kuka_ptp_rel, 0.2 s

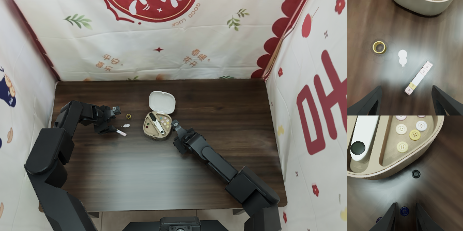R joints -33 16 52 -82 -35 -5 58, 492 -19 13, 43 36 -83, 65 -76 1, 23. L joints 69 -34 -84 40 37 -67 -11, 546 260 58, 9 -50 -86, -98 -18 0, 59. Camera 56 24 1254, 40 -2 -91, -2 -100 1

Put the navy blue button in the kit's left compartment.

R: PTP_REL {A1 0.30, A2 -0.03, A3 -0.13, A4 -0.13, A5 0.24, A6 -0.25, A7 -0.26}
R: GRIP(16.9)
L: GRIP(59.7)
